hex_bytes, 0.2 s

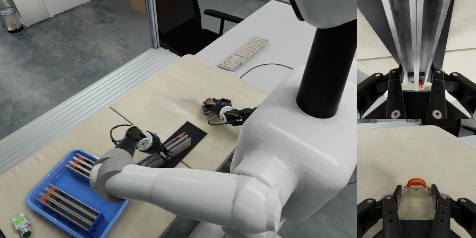R 147 856 868, -33 43 84, 92 -7 39, 50. L -53 834 571, 41 85 34, -64 0 77, 43. Camera 881, 0 75 66, 100 0 0

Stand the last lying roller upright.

7C77FF8227AF85F8DC8FD800800800800800800FE9
